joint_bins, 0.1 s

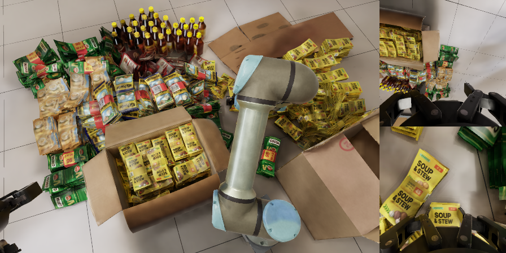R joints 48 -34 100 -157 -91 -11, 544 -561 24, 0 0 -100, 50 87 0, 63. L joints 72 -128 113 -104 -83 -14, 370 307 664, 49 -2 -87, 2 100 -1, 88. Camera 89 12 1247, 36 -21 -91, -51 -86 0

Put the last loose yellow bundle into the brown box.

128 122 132 130 128 128 68 128 128 128 128 128 128 255
